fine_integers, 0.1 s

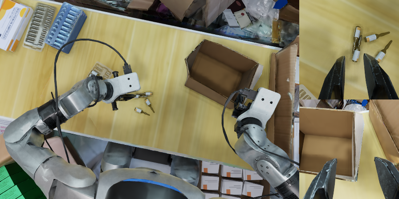R 270 -221 159, 70 -13 -70, -19 -98 0, 46. L 240 93 57, 17 -55 -82, -91 -41 8, 21. Camera 154 24 866, 9 1 -100, 18 -98 0
26960,-22142,15927,28197,-2677,11860,4595,24025,9330,5695,22644,-14259,6429,2067

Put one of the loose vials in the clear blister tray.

26967,-22142,15939,28181,-2695,11874,4618,21465,5360,4725,21613,-15809,4777,2037
